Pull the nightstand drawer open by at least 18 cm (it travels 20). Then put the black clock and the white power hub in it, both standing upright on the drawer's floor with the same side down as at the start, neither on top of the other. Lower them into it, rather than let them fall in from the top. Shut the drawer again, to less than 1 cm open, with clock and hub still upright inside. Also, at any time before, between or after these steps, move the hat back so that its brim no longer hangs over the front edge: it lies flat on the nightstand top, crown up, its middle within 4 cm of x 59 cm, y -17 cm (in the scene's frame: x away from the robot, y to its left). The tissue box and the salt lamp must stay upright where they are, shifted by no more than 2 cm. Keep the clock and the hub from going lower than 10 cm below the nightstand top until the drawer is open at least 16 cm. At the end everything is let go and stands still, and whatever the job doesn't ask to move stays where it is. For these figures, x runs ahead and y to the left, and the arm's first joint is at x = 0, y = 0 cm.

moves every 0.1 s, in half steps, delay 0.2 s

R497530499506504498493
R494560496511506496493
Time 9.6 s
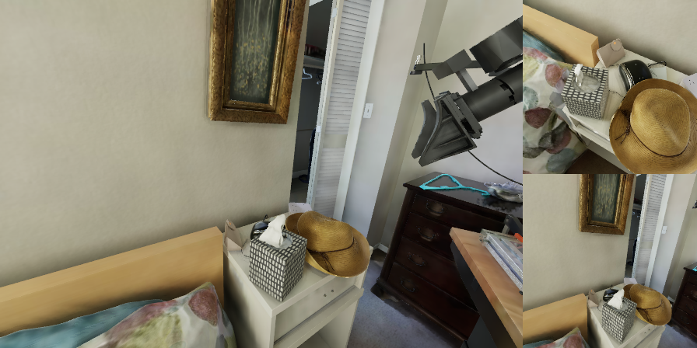C519 R578526355431566530544506589073

R496590495516510492500
R499580496512510492500
R496572506515514495492
R491566512519518500492
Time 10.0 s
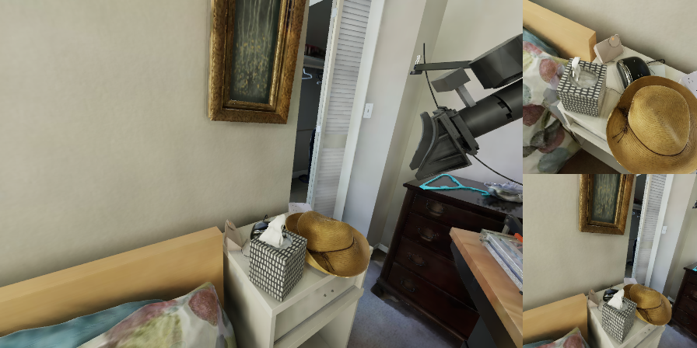C519 R578537353434568533545499590067

R491584505521518499500
R496570506516516497500
R494570508518516498492
R489572512519518500492
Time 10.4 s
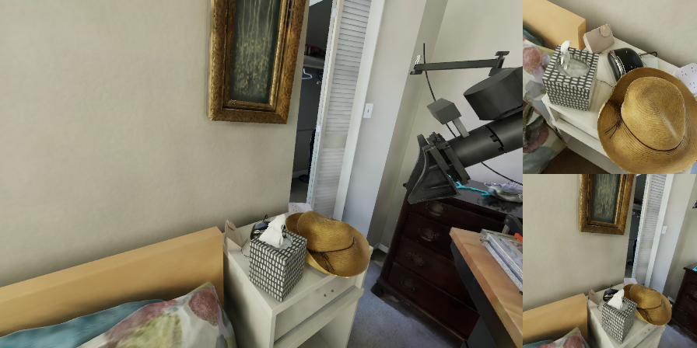C519 R578548352438566542548490587060

R493592505520518497500
R498580505515516495500
R498574507516516497493
R494570508519516500493
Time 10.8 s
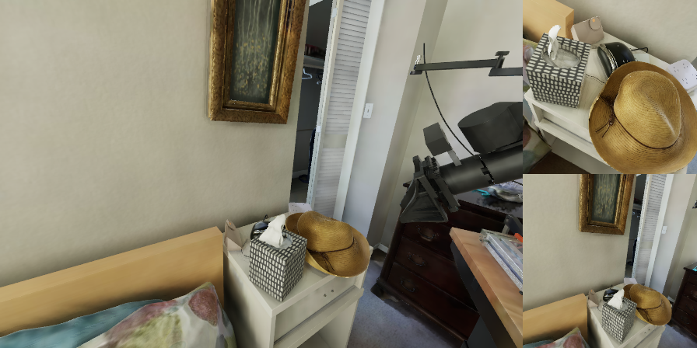C519 R577560352442564550552481584052

R493586505521516499500
R501576502516514497500
R501572504518516498492
R496566506520516502492
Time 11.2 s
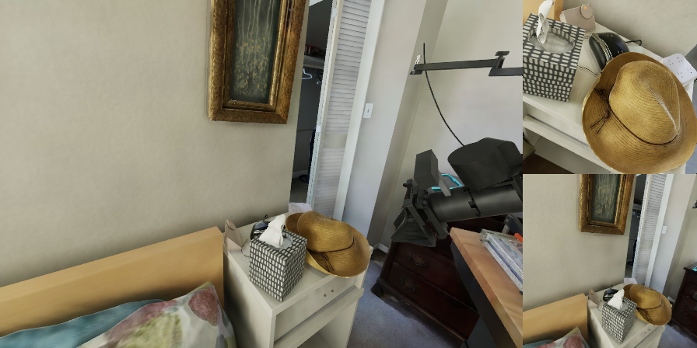C519 R576572352446561558554473579045

R494582502522516501500
R505570502516514498500
R506568504517516500492
R499564504518516504492
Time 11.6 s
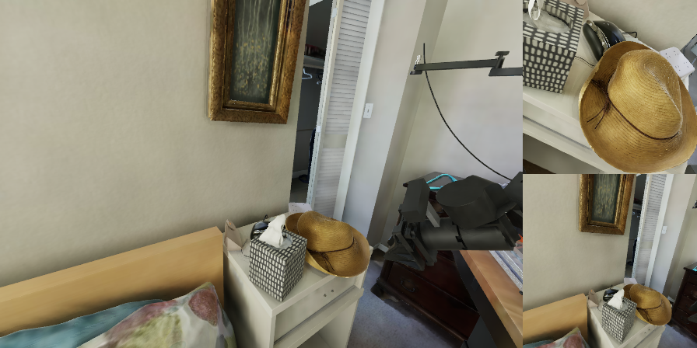C519 R574584352451558565556464574038

R498580501522516501500
R504564499517514500500
R499558503518514502494
R490554508519514506494
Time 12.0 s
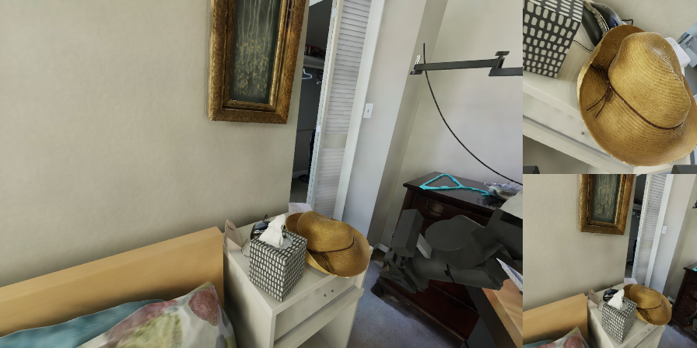C519 R575597351457554572558455568030

R487570507521514505500
R499558504516512503500
R502558506515510501500
R499560509515508501500
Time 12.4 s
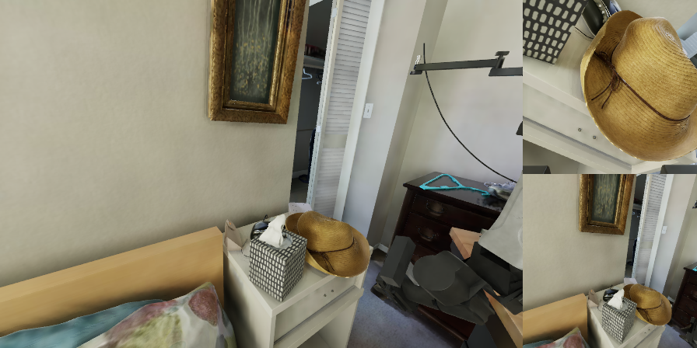C519 R574608352461548578560449562023

R497578510518506498500
R506564506515504495500
R512562509517502494500
R506560511517502494500
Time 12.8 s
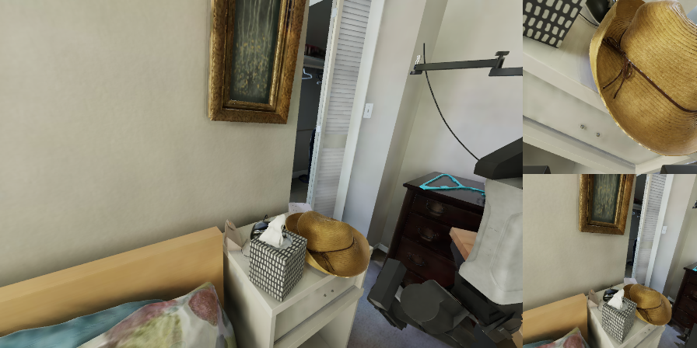C519 R573620353463544582561445557023

R505576513519502493500
R512562511516502490500
R511558519516502490500
R504558528516502492500
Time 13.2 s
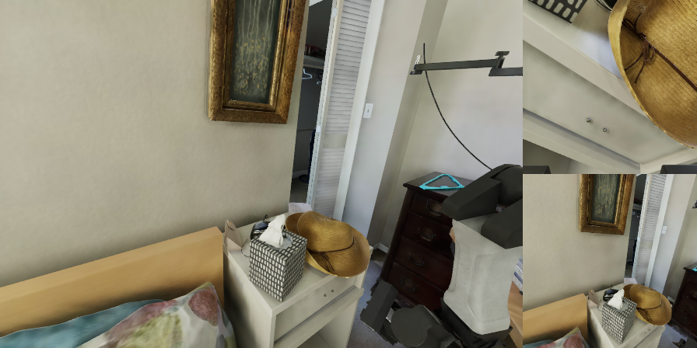C519 R572631355464539585560440553023

R498566537516502492500
R509548531513502489500
R511532537511504490500
R504520537510504492500
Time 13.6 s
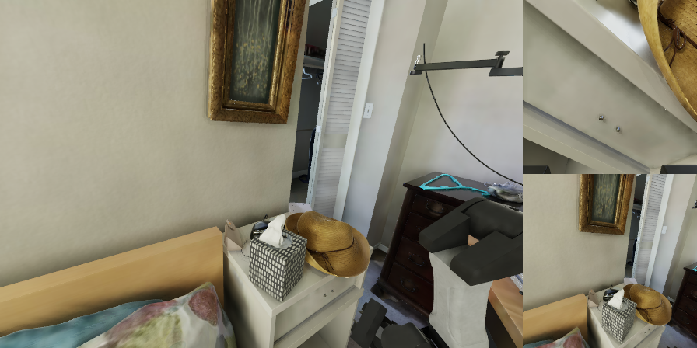C519 R570641358464535587559437550023

R501522538509502495500
R508524535507502491500
R516526528505500490500
R514526521503500490500
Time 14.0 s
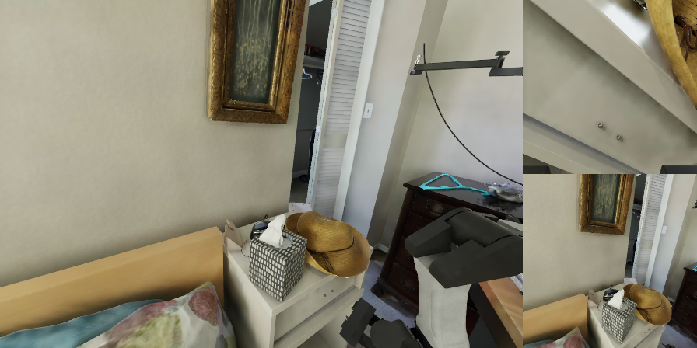C519 R567643363466531589561435546023

R510524516503498490500
R509524514501498491500
R512524515501498491500
R514526514500498489500
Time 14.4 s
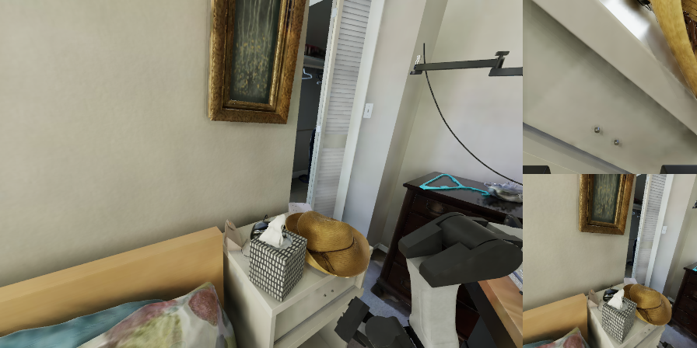C519 R566644366467529590562434544023

R517526511500498489500
R517522507500496489500
R520520502499496490500
R520518502499496490500
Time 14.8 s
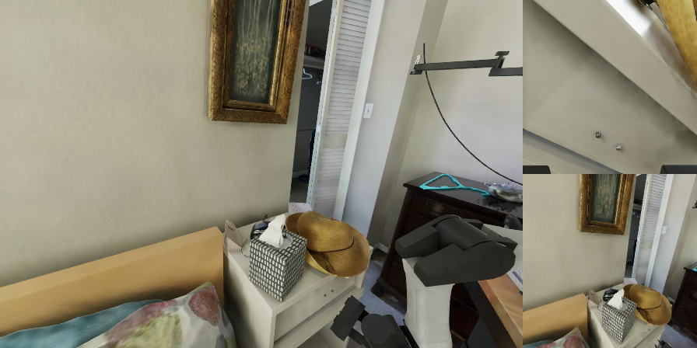C519 R565645368467529590561434543023

R520518502499498492500
R522518501499498492500
R520516502499498492500
R515512501500498494500
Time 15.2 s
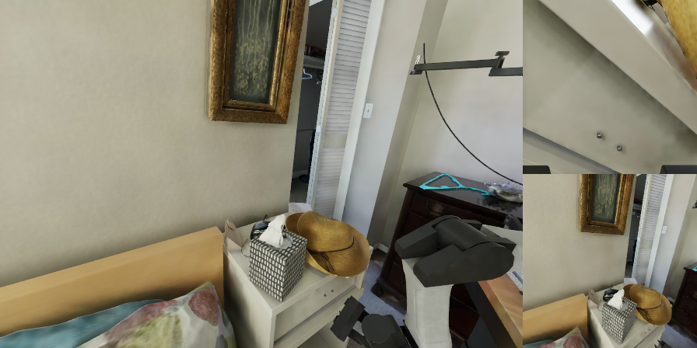C519 R566646368467529590560433544023

R508506499
hold
hold
hold
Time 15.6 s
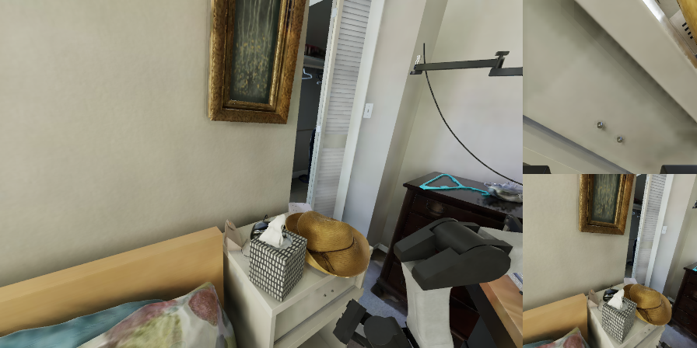C519 R568648368467530589558432544023

R489510523
R476520547
R477518544
R474514545
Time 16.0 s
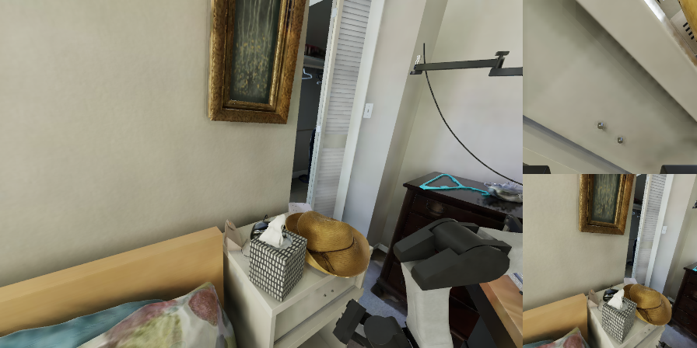C519 R567649371467530589558432544023

R473512537499498498500
R470514534
R473510531
R483508529
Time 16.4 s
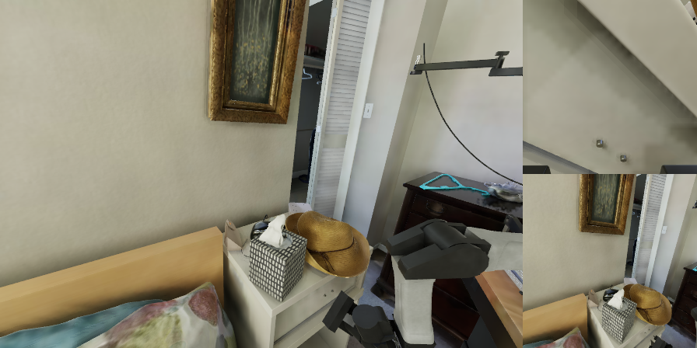C519 R563651378467529590560433544023

R485508524497500492500
R490510514497498492500
R491510512497498492500
R493510511500498494500
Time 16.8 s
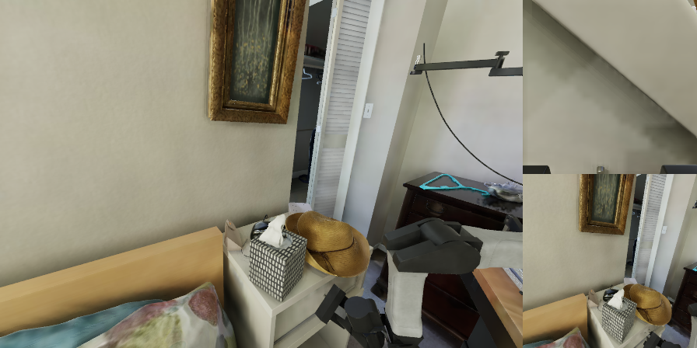C519 R560651382467529590560434544023

R492510513500500494500
R491508516
R491506516498500494500
R494506513498500494500
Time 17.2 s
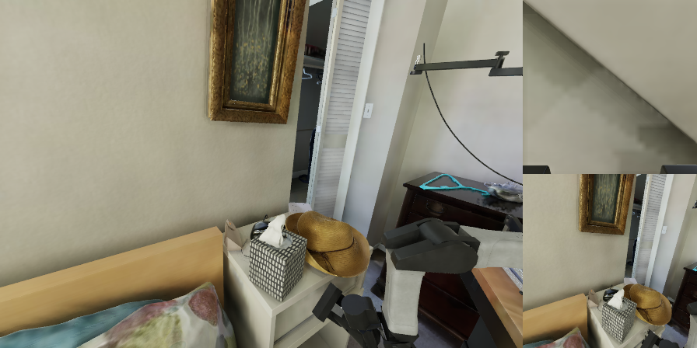C519 R559652384467529590560433544023

R496506508498500494476
R496506508499500496476
R496504508499500496489
R501500510501504497495
